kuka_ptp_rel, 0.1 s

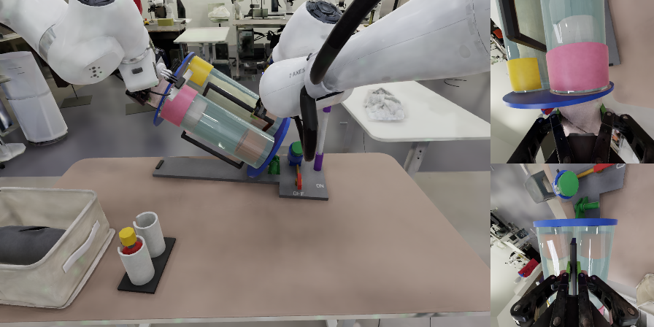R joints 36 2 -7 -117 -1 159 138, 617 -67 251, 55 30 -78, -82 37 -43, 15. L joints -4 -7 -15 -120 35 151 70, 640 209 313, 70 5 -71, -66 45 -61, 70. Camera -94 -39 568, 82 1 -57, 0 -100 -2

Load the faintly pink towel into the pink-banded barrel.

R: GRIP(0.2)
L: PTP_REL {A1 0.04, A2 -0.17, A3 -0.03, A4 -0.09, A5 0.00, A6 -0.20, A7 -0.05}
L: GRIP(30.4)
